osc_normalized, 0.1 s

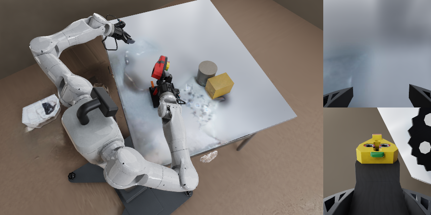R 432 151 286, 47 87 -14, -43 9 -90, 48. L 468 532 250, 72 -8 -69, -5 -100 6, 69. Camera -6 -449 1199, 30 41 -86, 81 -59 0

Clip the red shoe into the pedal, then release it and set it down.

[0.020, -0.027, 0.025, 0.016, -0.018, 0.000, 0.89, 0.000, 0.000, 0.000, 0.000, 0.000, 0.000, -0.55]
